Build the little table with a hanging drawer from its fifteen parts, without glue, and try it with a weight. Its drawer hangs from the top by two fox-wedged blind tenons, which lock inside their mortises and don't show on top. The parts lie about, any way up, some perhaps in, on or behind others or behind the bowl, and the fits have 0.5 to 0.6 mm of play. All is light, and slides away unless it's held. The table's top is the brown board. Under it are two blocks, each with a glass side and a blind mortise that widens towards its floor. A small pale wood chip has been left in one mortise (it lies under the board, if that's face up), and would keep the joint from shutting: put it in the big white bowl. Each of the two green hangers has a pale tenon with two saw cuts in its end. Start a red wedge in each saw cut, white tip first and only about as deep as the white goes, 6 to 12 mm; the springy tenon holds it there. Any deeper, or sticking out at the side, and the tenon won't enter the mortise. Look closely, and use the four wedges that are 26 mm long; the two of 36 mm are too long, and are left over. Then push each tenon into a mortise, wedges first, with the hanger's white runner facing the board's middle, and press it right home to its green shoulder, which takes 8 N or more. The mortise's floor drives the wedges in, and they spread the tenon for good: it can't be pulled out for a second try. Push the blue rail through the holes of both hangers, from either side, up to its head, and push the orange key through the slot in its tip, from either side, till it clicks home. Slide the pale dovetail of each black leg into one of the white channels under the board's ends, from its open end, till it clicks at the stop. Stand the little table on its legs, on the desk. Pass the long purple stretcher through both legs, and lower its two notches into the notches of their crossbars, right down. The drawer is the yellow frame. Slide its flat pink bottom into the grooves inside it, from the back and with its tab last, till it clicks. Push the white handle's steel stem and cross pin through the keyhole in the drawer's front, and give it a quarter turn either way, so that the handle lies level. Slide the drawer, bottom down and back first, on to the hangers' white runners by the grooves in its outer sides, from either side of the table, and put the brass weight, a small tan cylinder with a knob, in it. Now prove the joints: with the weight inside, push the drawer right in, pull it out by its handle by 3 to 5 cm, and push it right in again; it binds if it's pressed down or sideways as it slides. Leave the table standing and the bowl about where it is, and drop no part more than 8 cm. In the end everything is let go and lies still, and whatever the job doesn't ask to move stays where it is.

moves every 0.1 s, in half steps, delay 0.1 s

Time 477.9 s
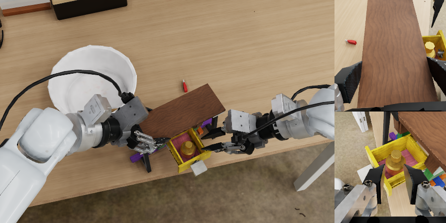C564 R518719340422563503502498600026e645651281 L497716351567564538549499413082e405655244

R507484506
R499492502
R499492504
R501492504
R501492504
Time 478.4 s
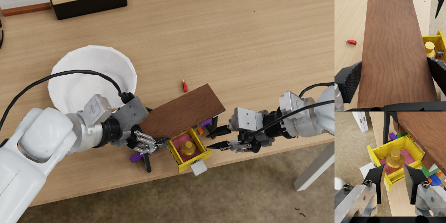C564 R520717340422563503502497600026e646650279 L497716351567564538549499413082e405655244

R499496502
R499498502
hold
hold
R502504486503510505519 L500502500
